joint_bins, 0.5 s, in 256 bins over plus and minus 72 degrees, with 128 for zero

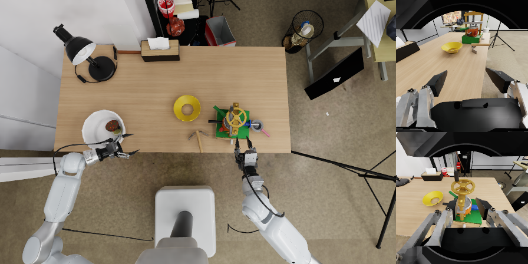R joints 25 5 -50 128 109 -22 43, 552 -310 267, 89 4 -44, 4 -100 -1, 44. L joints 15 -24 24 -79 -56 4 57, 555 211 118, 35 -86 -37, -92 -38 0, 89. Camera 474 -110 1127, 13 0 -99, -2 -100 0

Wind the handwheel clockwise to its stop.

done
